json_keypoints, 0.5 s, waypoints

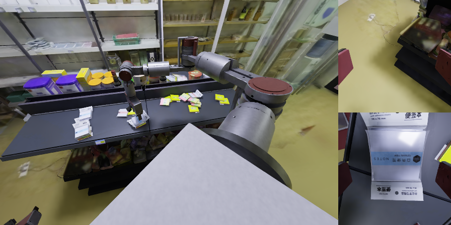R 542 -295 99, 0 -1 -100, 97 -23 0, 84. L 560 434 -93, 75 3 -66, 3 -100 -1, 84. Base. Head -49 49. Camera 38 -43 700, 44 -51 -74, -75 -67 2
{"right": {"points": [541.8, -293.5, 219.3, 491.3, -282.6, 99.1, 592.5, -306.6, 99.5]}, "left": {"points": [469.5, 429.9, -14.3, 561.8, 381.8, -93.6, 558.2, 485.8, -92.5]}, "base": [0.0, 0.0, 0.000], "head": [-0.850, 0.848]}

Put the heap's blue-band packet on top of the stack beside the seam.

{"right": {"points": [452.1, -331.6, 255.3, 401.5, -319.5, 135.3, 502.5, -344.4, 135.3]}, "left": {"points": [469.5, 429.3, -14.1, 561.7, 381.0, -93.3, 558.4, 485.0, -92.1]}, "head": [-0.845, 0.849]}
